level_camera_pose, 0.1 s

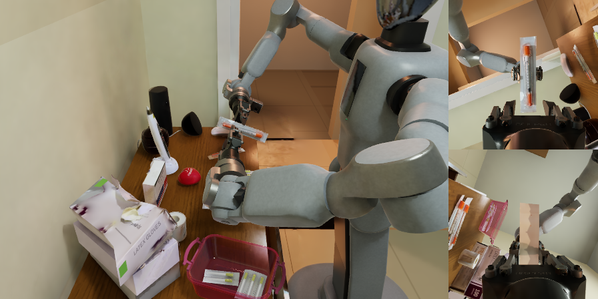R 53 472 921, 0 1 -100, 37 -93 -1, 32. L 17 459 859, 2 1 100, -37 93 0, 48. Camera 665, 0 51 86, 100 0 0
R513618480500501400537407499032 L504615465502501600463593500048

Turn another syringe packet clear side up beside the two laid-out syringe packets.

R513618480500501400537407499000 L504615467501500600463593500050
